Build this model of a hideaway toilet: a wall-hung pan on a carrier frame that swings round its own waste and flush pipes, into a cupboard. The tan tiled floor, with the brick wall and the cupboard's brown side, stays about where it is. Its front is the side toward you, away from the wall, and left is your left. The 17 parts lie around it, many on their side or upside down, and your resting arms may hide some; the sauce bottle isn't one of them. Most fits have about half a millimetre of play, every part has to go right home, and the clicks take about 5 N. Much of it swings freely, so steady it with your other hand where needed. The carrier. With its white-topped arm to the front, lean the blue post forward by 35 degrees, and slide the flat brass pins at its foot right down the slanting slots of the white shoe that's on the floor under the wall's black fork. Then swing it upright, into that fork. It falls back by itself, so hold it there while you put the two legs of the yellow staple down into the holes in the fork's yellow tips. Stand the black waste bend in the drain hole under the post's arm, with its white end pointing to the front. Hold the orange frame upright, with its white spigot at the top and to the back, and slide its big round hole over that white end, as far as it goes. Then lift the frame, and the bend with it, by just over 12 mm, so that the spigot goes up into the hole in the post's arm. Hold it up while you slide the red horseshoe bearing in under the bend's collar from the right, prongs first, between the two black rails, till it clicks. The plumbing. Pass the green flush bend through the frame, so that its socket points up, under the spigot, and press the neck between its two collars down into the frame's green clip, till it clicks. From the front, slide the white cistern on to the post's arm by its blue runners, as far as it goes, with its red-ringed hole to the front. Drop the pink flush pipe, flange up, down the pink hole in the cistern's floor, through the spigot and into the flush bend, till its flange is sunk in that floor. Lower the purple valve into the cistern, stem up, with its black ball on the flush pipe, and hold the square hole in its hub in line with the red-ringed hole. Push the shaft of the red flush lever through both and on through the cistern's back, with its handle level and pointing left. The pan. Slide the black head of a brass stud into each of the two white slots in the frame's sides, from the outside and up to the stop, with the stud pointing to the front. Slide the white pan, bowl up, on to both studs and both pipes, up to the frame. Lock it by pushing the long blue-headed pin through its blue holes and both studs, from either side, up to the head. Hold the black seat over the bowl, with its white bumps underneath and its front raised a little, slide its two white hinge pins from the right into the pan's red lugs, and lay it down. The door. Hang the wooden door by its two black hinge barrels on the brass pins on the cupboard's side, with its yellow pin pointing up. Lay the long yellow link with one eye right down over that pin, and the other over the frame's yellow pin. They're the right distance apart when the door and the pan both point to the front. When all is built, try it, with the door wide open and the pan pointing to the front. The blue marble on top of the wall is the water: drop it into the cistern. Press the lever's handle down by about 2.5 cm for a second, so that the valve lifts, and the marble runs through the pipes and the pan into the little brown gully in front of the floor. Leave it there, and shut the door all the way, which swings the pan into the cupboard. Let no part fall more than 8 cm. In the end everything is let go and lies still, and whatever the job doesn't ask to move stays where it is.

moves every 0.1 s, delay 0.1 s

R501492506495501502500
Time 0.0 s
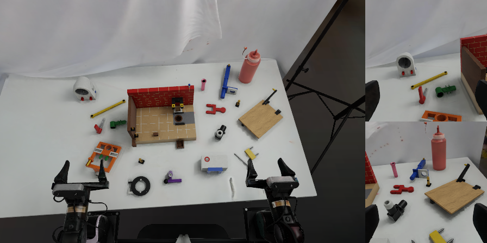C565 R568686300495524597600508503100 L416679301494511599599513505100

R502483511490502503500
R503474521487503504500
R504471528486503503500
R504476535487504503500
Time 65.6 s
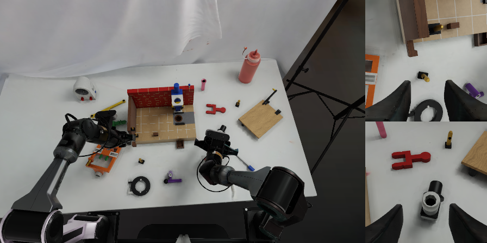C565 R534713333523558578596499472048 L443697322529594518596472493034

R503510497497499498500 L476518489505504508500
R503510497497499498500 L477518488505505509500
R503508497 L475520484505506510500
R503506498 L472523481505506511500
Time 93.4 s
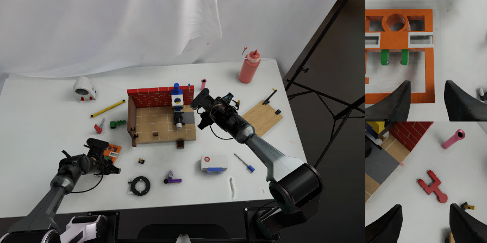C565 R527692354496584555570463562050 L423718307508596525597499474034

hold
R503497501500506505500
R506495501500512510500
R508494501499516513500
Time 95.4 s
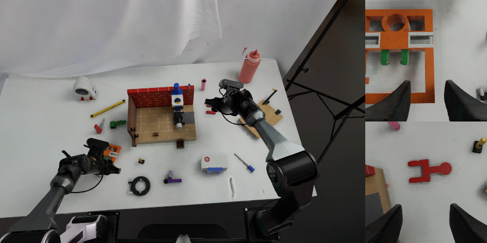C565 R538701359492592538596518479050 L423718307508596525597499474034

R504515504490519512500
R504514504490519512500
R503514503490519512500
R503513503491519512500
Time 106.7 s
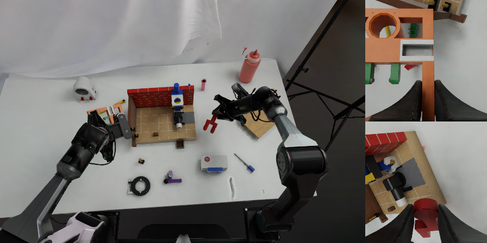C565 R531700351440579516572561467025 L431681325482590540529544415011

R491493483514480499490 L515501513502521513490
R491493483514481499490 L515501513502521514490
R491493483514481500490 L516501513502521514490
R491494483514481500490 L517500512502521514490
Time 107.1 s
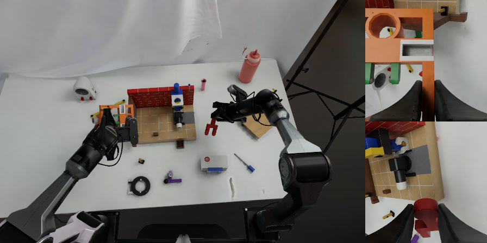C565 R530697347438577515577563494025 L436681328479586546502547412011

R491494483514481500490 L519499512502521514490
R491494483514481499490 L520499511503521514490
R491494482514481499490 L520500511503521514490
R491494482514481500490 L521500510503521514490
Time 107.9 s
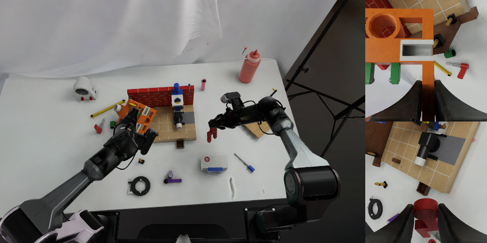C565 R526691337433573514570555545025 L448679333479578560451544425011

R493497487510488500490 L525500506503521515490
R495500492505493501490 L526500506503521515490
R497501496501497501490 L527499505504520515490
R498502497 L528498504504520514490
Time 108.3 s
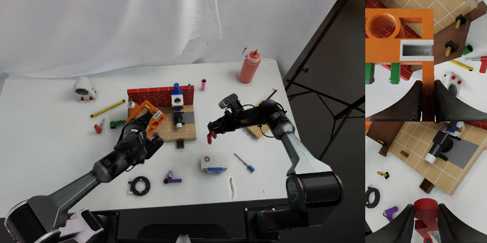C565 R525690334432572513564549559025 L456679334482573566429537440011

R498502497 L529498503505520514490
R498502498 L529498502505521514490
R498502498 L530499501505521515490
R499502498 L530499500505520515490
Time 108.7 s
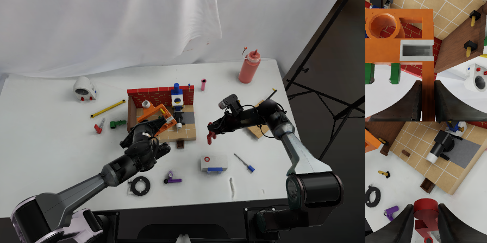C565 R525690334431572513563550560025 L465677334487567573413528459011

R499502499 L530500499505520515490
L531499498505520515490
L531508500507518515490
L531518503508516515490
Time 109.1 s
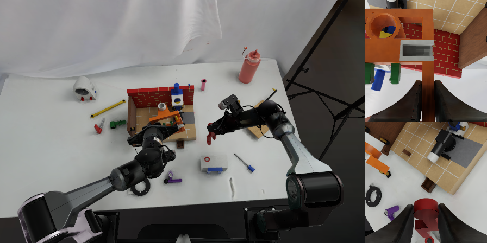C565 R525690333431571512562550560025 L475677333494562578403515480011

L523532506507510512490
L514542508506504509490
L507545508505501506490
L503531506503500504490
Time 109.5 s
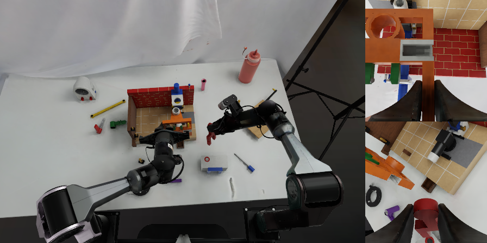C565 R524690333431571512562550560025 L483686335496555583400505492011

L503527504502501503490
L502525502502501503490
L502527501502501503490
L501526501501501503490
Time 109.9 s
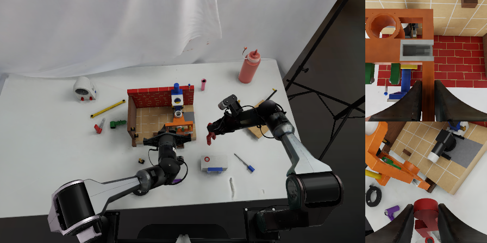C565 R524690333431571512562550560025 L484694337495552585400503492011

L500519501
L498515503
L497513505
L496512507
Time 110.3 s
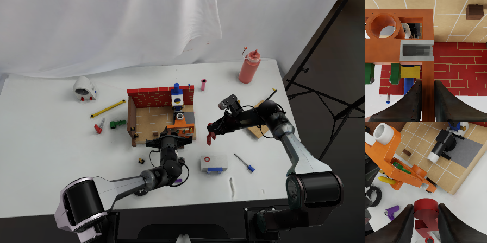C565 R524690333431571512562550560025 L485698337496552586400503494011

L494512507500500503490
L493512508
L493512509
L493511507
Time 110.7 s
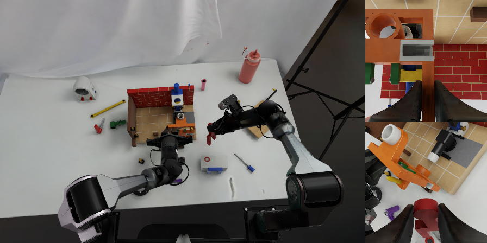C565 R524690333431571512562550560025 L486700339497551586400503495011

L494509504
L494507502
L494506502
L494506502
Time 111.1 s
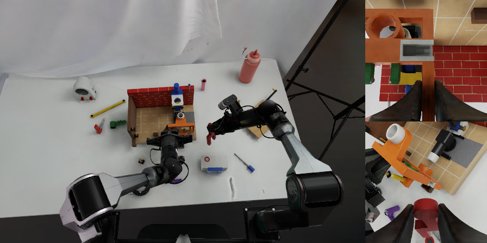C565 R524690333431571512562550560025 L486701340497551586400503495011

L494506502
L495505501
L496503501
L497501500
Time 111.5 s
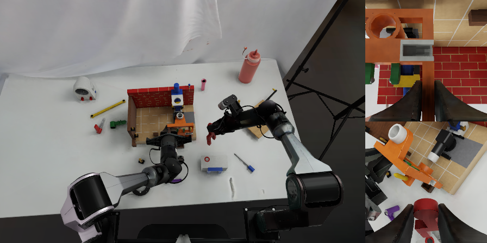C565 R524690333431571512562550560025 L485702340496552586400501494011

hold
hold
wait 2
L499501502501499499490
L499502504501498498490
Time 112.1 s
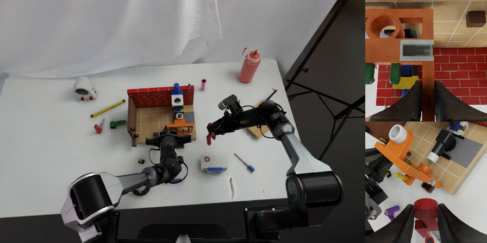C565 R524690333431571512562550560025 L484703340496552585400501494011

L498503505501497498490
L497503506501496498490
L498501504501497498490
L500499503
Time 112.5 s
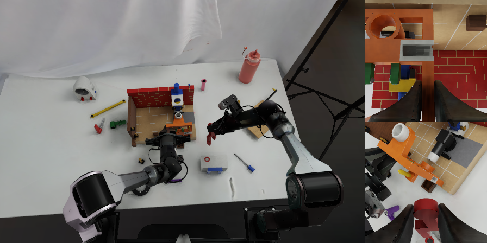C565 R524690333431571512562550560025 L483704341494552585400503492011

L501497502
L501497502
L501497502
L501497502
L501497502
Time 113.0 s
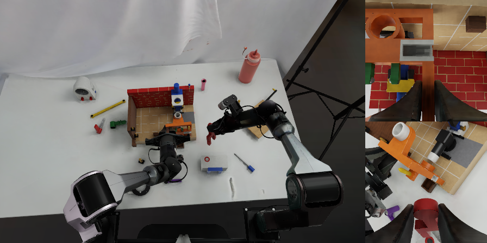C565 R524690333431571512562550560025 L483705341494551586400503491011

L501498502
hold
hold
hold
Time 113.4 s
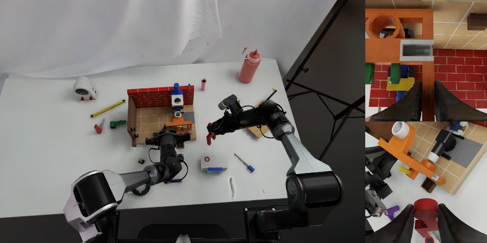C565 R524690333431571512562550560025 L483704342494551586401504490011

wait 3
L500499503
L499499506
L500500506
L500500506
L501501507
L502501506
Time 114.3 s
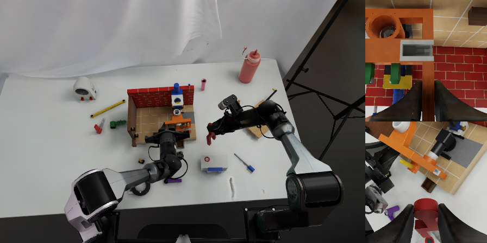C565 R524690333431571512562550560025 L482703344492550586401504489010

L503501503
L503501500
L503501499
L503502499
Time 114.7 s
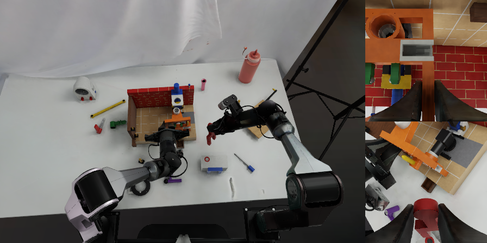C565 R524690333431571512562550560025 L482703346492550586401504489010

L503502499
L503501500
hold
hold
hold
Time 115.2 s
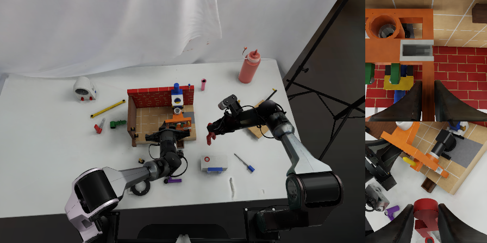C565 R524690333431571512562550560025 L483704346493551586401504490010

hold
L500500503
L499500505500501500490
L499500507500502500490
L499500508
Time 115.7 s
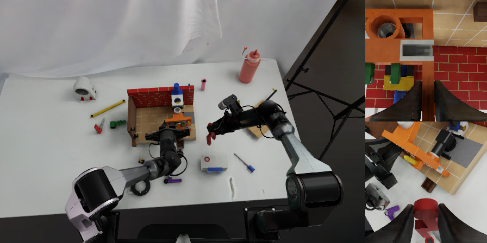C565 R524690333431571512562550560025 L483704347494551586401504491010

L500500505
L500500503
hold
hold
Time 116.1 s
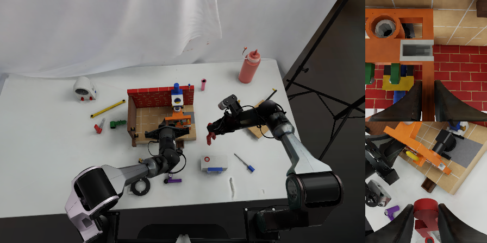C565 R524690333431571512562550560025 L483704349495551586400504492010

L500500503
L500499507
L499499509
L499499510
L499499507
L499499507
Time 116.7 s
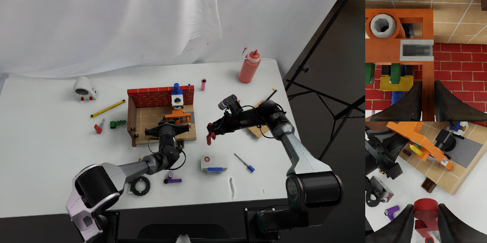C565 R524690333431571512562550560025 L483704351495551586400504492010

L499499507
L499499506
L499499507
L499499508501500500490
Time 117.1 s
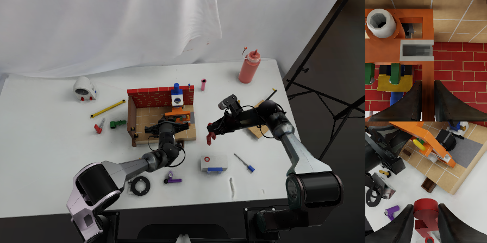C565 R524690333431571512562550560025 L482704353495551586400504492010

L499499506
L499499503
L498499502
L498499502
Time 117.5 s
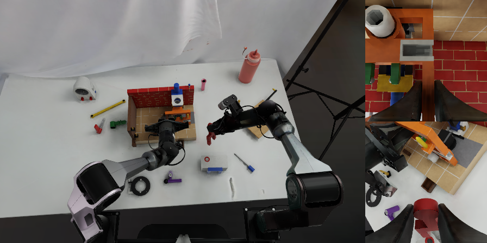C565 R524690333431571512562550560025 L483704355496551586400504493011

L499499501
L499499501
L499499501
L499499501
L499499501
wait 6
L502499499500500501490
L504499497500500502490
L503496497
L503494498
L503492497
L502490497
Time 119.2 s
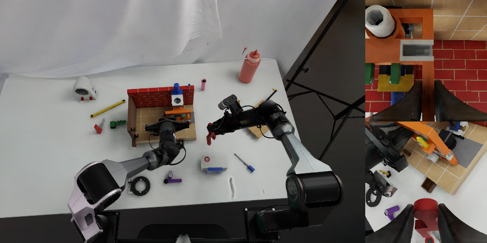C565 R524690333431571512562550560025 L483703355495551586400503493011

L502488497
L502486497
L502487497
L502488497
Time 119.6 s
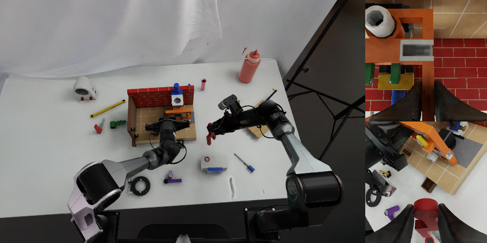C565 R524690333431571512562550560025 L483702355494552586400501493011

L502490497
L502491496
L502491496
L502491497
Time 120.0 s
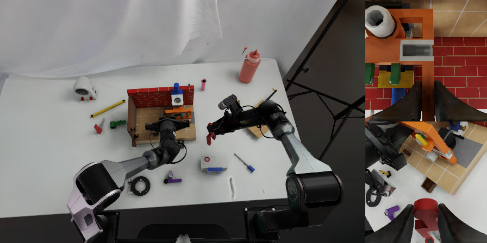C565 R524690333431571512562550560025 L483702355494552585400501493011

L501493497
L501496498
L501498498
hold
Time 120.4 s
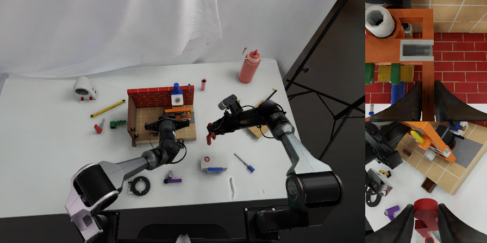C565 R524690333431571512562550560025 L483700355494551586400502492011

hold
L502500499
hold
hold
hold
L501499500
L500499500
L500500500
L501502500
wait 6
R501503504495506500490
R502506508489511501490
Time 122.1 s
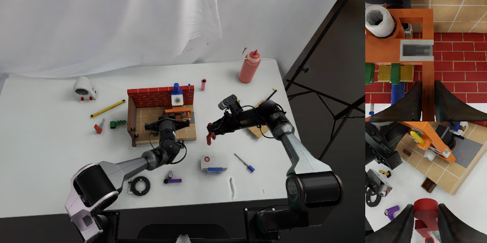C565 R524690333431571512563550560025 L483700354494551586400502492011

R503509512485516501490
R504508515484517500490
R504508516485518500490
R504508515485518500490
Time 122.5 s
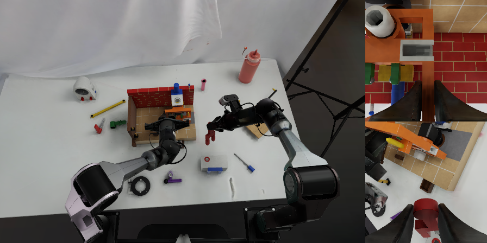C565 R525693336432573511570559539025 L483700354494551586400502492011

R504508515485518500490
R504508515485518500490
R504508515485518500490
R504508515485518500490
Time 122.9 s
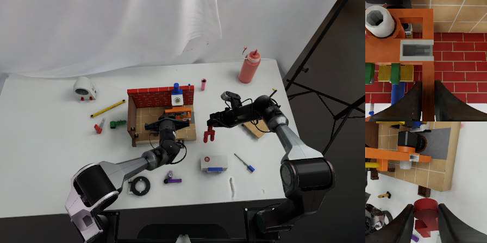C565 R526697340435575511576564512025 L483700354494551586400502492011

R504508515486518500490
R504509515486518500490
R504509514486519500490
R504509515486519499490
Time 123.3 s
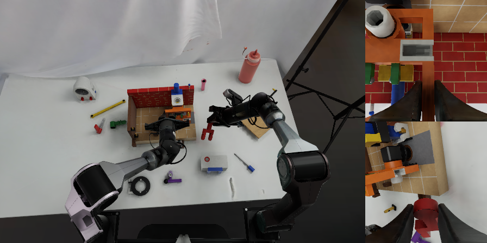C565 R526700344437577510575564485025 L483700354494551586400502492011

R504509515486519499490
R504509515487519500490
R505510514487519500490
R505510515487519500490
